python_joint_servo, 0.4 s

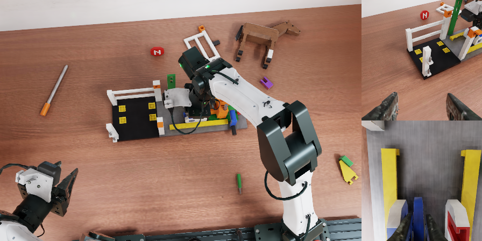R joints 28 127 98 -54 -14 -63, 375 -1 56, -2 25 -97, 100 4 -2, 11. L joints 66 61 44 -79 64 97, 190 308 218, 80 -40 -45, -44 -90 1, 40. Camera 49 61 910, 33 -4 -94, -8 -100 1
right.servo_j([0.483, 2.214, 1.705, -0.951, -0.242, -1.098])
right.gripper.move(0.011)
left.servo_j([1.160, 1.060, 0.771, -1.387, 1.109, 1.690])
left.gripper.move(0.040)

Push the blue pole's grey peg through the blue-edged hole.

right.servo_j([0.484, 2.214, 1.710, -0.952, -0.227, -1.097])
right.gripper.move(0.010)
